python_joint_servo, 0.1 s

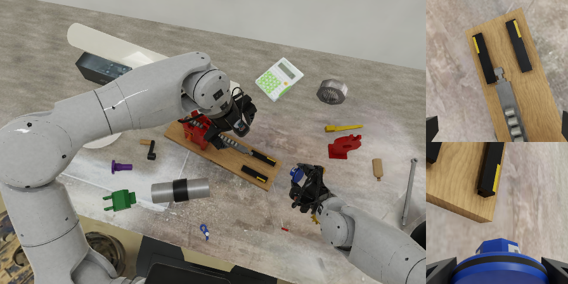R joints -116 42 78 -129 41 1 -14, 420 -230 82, 65 37 -67, 72 -4 69, 56. L joints -44 -70 36 -86 -58 7 -62, 444 -17 236, 6 -35 -94, -81 54 -25, 89. Camera 105 -29 965, 38 9 -92, 23 -97 0
right.servo_j([-2.022, 0.741, 1.360, -2.249, 0.719, 0.011, -0.247])
right.gripper.move(0.056)
left.servo_j([-0.765, -1.218, 0.629, -1.493, -1.014, 0.123, -1.078])
left.gripper.move(0.089)

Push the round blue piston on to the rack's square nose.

right.servo_j([-2.231, 0.612, 1.473, -2.224, 0.437, -0.032, -0.483])
right.gripper.move(0.015)
left.servo_j([-0.763, -1.217, 0.628, -1.493, -1.014, 0.123, -1.078])
left.gripper.move(0.090)
